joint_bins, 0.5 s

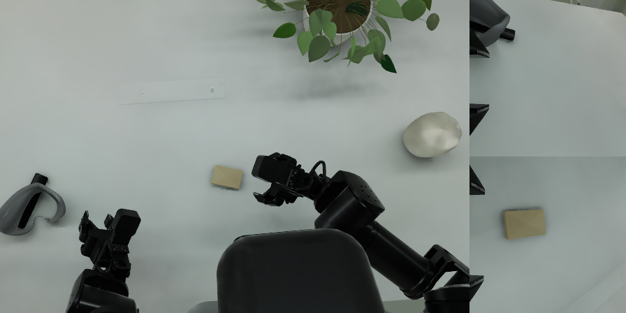R joints 7 -28 43 -124 15 60 35, 289 -27 100, 24 50 -83, 92 -40 2, 83. L joints 55 26 1 -128 -6 43 18, 215 387 86, 64 36 -68, -19 -78 -60, 50. Camera 167 51 1186, 16 -1 -99, -7 -100 0

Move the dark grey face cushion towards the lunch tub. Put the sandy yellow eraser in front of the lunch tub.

106 137 148 144 132 133 137 196 130 110 143 139 136 109 141 116
